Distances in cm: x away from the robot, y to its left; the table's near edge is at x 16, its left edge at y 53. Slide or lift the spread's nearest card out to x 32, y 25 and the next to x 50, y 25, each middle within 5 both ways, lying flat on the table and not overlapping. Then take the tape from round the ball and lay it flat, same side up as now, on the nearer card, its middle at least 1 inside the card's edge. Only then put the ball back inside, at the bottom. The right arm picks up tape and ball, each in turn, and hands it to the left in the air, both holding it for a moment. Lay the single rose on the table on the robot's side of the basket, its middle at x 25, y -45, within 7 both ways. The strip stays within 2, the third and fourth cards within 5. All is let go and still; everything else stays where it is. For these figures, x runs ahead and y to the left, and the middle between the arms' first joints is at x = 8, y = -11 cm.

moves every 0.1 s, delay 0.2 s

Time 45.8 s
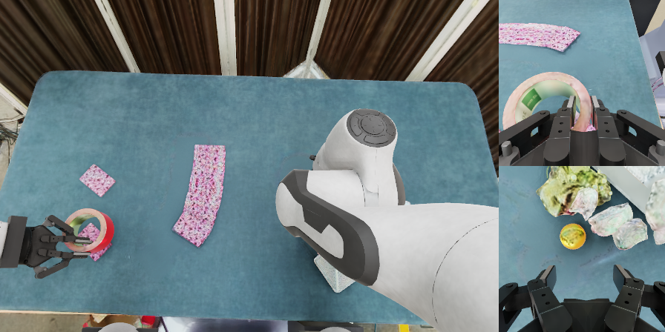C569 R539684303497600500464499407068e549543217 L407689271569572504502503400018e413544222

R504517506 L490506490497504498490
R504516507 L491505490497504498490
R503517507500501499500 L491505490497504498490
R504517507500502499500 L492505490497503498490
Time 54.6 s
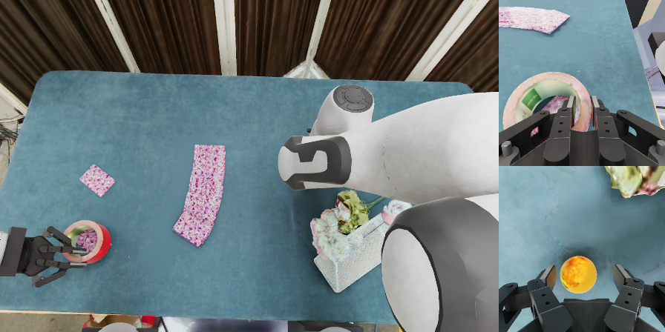C569 R544703327499600499461499408068e549554252 L402698266570571500500500400018e407548236

R499510509 L499504500499501499516
R499510507 L500501500499501499516
R499507504500499499460 L502498501500500499516
R499503502500500499460 L502496501500500499510
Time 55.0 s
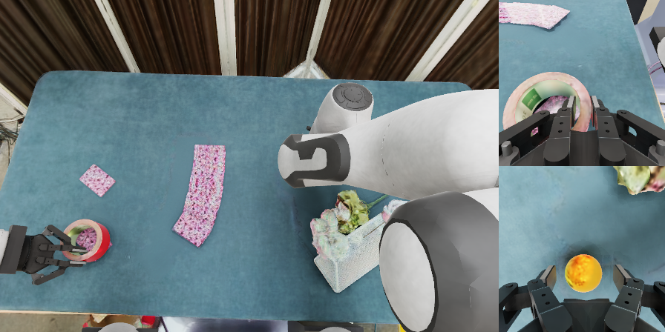C569 R544704329499600500461499408068e549555254 L401701267570571499498500400021e406550239

R499499500500500499460 L500484501
R499496499500501500460 L496473500
R499496499500501500460 L497459502496496501500
R500496498500501500460 L499448503492492501500
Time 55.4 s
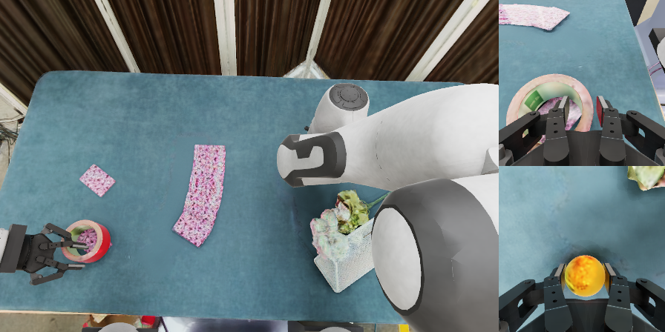C569 R543706330500600499462499408043e549557256 L401700267571570498498500400034e406550239

R500496498500501500460 L502449504491490502500
R500488498501500502490 L508447506488487502500
R500479498501498504490 L514449506485485502500
R498463498502496508490 L522453506482483502500
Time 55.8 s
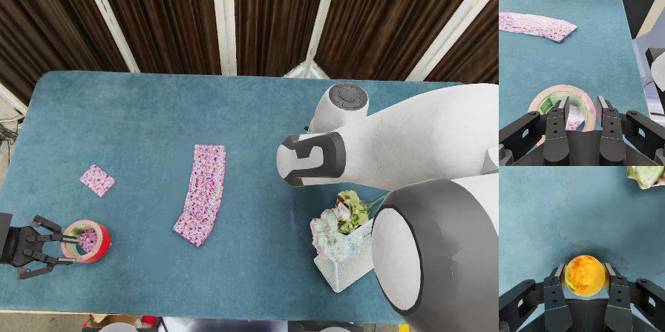C569 R543706330500600500461499408043e549556256 L400689270572569498504493400034e409546230

R497448496502494512490 L528458507481483502500
R492441491502493515490 L534467508481484502530
R487439486503492516490 L537474507481485502530
R486451483503493513490 L532483504485487502530
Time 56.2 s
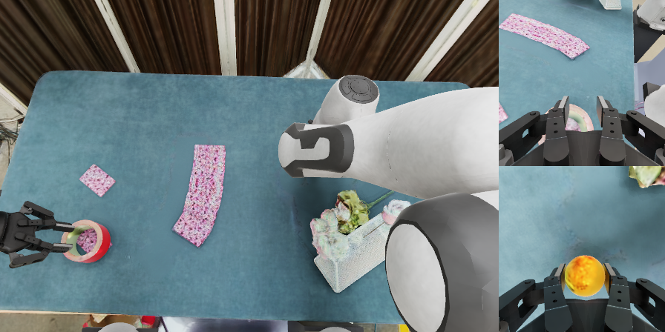C569 R542699332493600501463499407043e550554251 L405675275573568499521476405034e415544217

R477461477503493513490 L535488507486486502518
R469469474503492514490 L538490510486485501506
R470477475502493513490 L534493508487486502500
R466482474503493513490 L536494509487486502500
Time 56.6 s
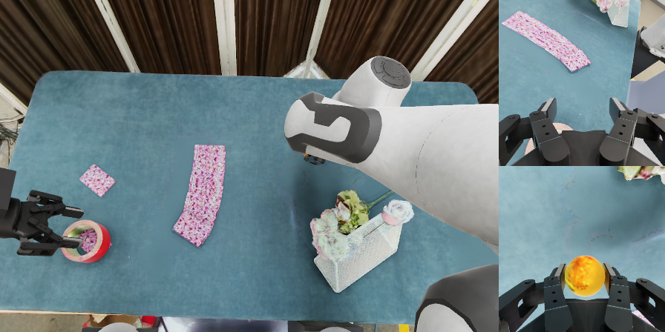C569 R538685331480598503469497405043e551548240 L414670280573568497532462413064e419543212

R463484474503493513490 L536495511486485503500
R466488476503494511490 L531496509488486503500
R463488475503494511490 L532496510487485504500
R459487474503494512490 L533495511486484503500
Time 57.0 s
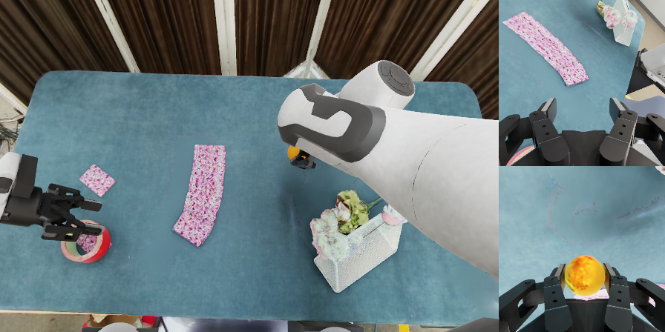C569 R527680327468595503475495403043e549546234 L424667284575567496541449424064e421543211

R464488476503494511490 L529496509488485504500
R462487475504494511490 L530496509487485504500
R461487475505494512490 L531495510486484504500
R465488476504494511490 L527496508488486503500
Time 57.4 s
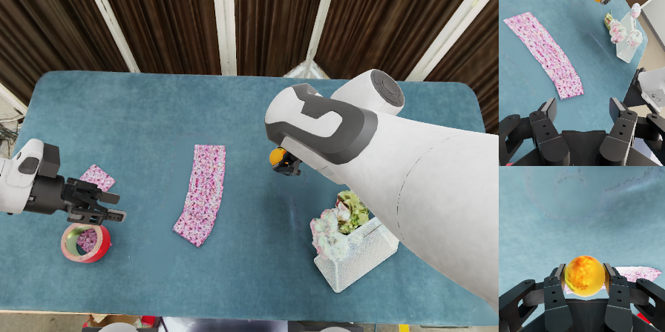C569 R516678322459591503480494402043e547546231 L434666289575566496549440437064e422543211

R463487475504494511490 L529495510487485503500
R461487475505494512490 L530495512486484503500
R466487478505495511490 L525495511488486504500
R464487477505495511490 L527495513487486504500
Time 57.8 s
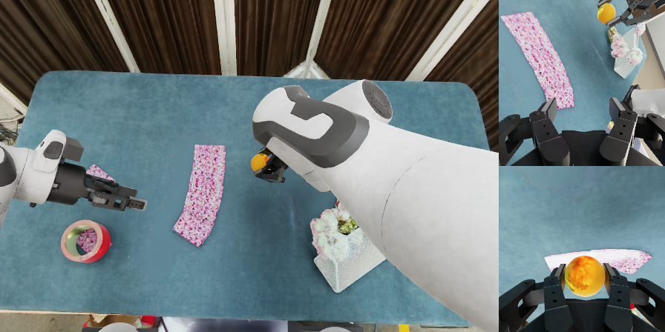C569 R505676318450587502486494401043e545545229 L444664294576565496556432452064e424543211

R462487476505495512490 L528493516486484504500
R466488478505495511490 L525494515488485504500
R469488479504495510490 L524495515488486504500
R473489481504496509490 L521496513489488503500
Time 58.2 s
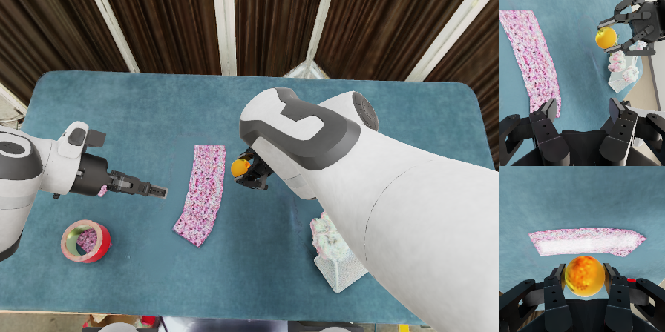C569 R493674313441581502491495401043e544545227 L454663298576565497561427470064e425543211

R476489483504497509490 L518497513490488503500
R479490485505497508490 L514499512491490503500
R484491487505498507490 L509501510493491503500
R488492488504498506490 L506502509494492503500
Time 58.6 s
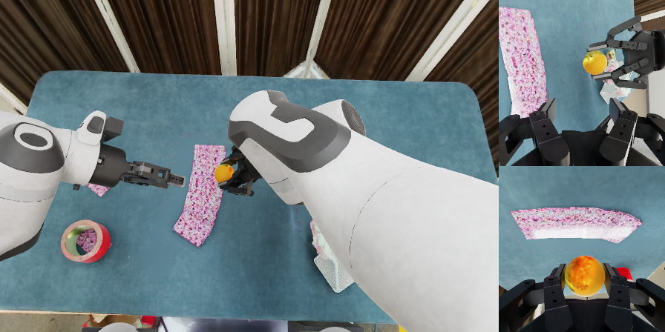C569 R484672310436577500495496400043e543545226 L462660301576565497564425483064e426543211

R491493489504499505490 L505503508494493503500
R492493490504499505490 L504504508494494503500
R491493490504499505490 L504504508495494503500
R491493489504499505490 L505504508495494503500
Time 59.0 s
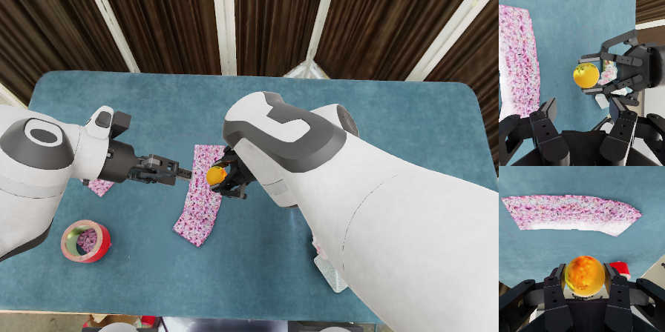C569 R480671308433574500497496400043e542545226 L466659303576565498565424490064e427543212

R491493490504499505490 L505504508495494503500
R494494491504499504490 L502504507496495503500
R496494492503499503490 L499504505497495503500
R498495493503500503490 L497505504498496503500
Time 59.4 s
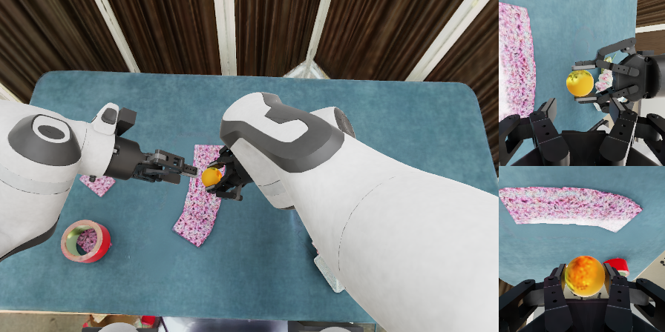C569 R478671307431573499498497400043e542545226 L468659304576565497565424495064e427543213

R499495493503500503490 L496505503498496504500
R499495494503500503490 L496505503498496504500
R499495494503500503490 L496505503498497504500
R500495494503500502490 L497504502499498503500
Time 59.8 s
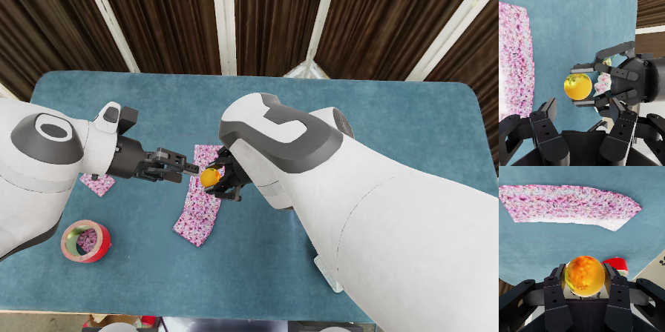C569 R477670307431572499498497400043e542545225 L469659305576565498565424496064e427543214

R501496495 L498503500
R502496497 L498502499
R501497499 L498501498
L499501498
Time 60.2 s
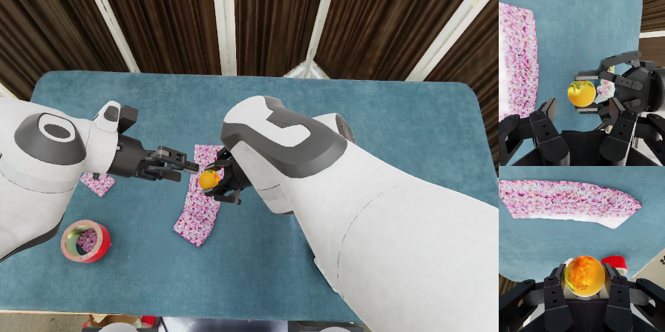C569 R477670305430571501498499400043e542544224 L468660306575567499567425499064e427543214

L499501498
R500502502 L499501498
R500502502 L499501498
R500502502 L499501498
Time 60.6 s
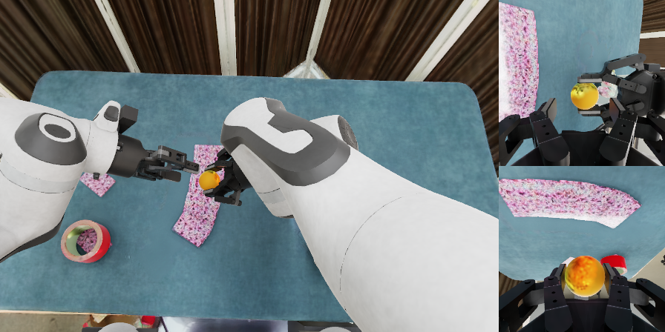C569 R477669305430571501498500400043e542544222 L468660306574567499567426499064e427543214

R499502501 L499501498
R499502501
R499502501
R499502501
